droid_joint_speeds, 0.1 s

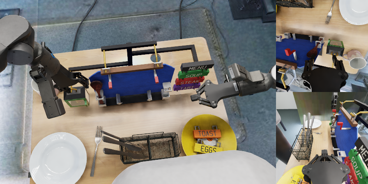R joints 28 72 -55 -94 51 -16 64, 316 -166 217, -1 95 -32, 100 1 1, 0. L joints -112 53 124 -97 3 -48 -55, 397 201 232, -4 -25 -97, -4 97 -25, 57. Camera 96 43 912, 36 -5 -93, -13 -99 0

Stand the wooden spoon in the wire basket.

[0.00, 0.00, 0.00, 0.00, 0.00, 0.00, 0.00, 1.00, 0.07, 0.28, -0.12, -0.46, 0.42, 0.45, 0.31, 0.20]
